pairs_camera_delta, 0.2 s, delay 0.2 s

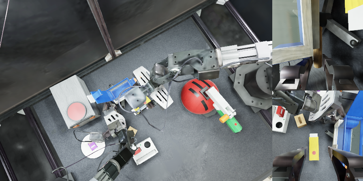R 19 34 617, -38 45 81, -64 -76 12, 41. L -116 45 717, -41 -71 57, 22 53 82, 16. Camera 753, 0 -17 -99

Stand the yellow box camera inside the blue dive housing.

R: position x=+12 y=+14 z=+34 rotation rx=+1.4 ry=+2.7 rz=-2.3 grip=+1 | L: position x=+0 y=+0 z=+0 grip=-16
